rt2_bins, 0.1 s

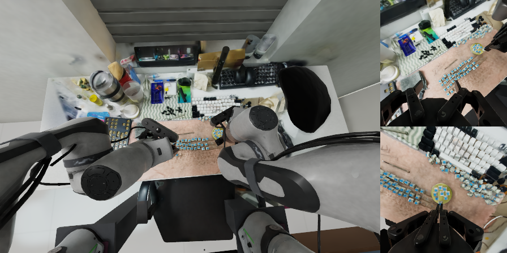R 393 -262 49, -2 0 -100, 44 -90 -1, 5. L 398 9 122, 33 -24 -91, -58 -82 1, 88. Camera 320 -65 714, 21 -5 -98, -7 -100 4

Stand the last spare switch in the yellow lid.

0 128 128 127 128 128 128 254 128 128 128 128 128 128 0
